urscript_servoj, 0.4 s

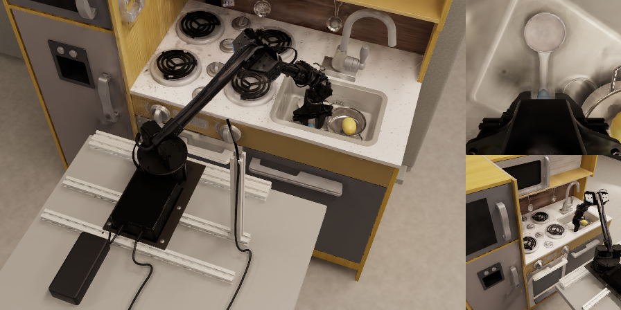R joints -32 64 -22 1 46 -63, 366 -223 15, 2 1 -100, 51 -86 0, 27. Camera -637 -380 1186, 57 21 -79, 34 -94 0
servoj([-0.5513, 1.1206, -0.3883, 0.0202, 0.8050, -1.0999])
rq_move(131)

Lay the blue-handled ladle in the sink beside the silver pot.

servoj([-0.5513, 0.9511, -0.3011, 0.0188, 0.8780, -1.0981])
rq_move(2)
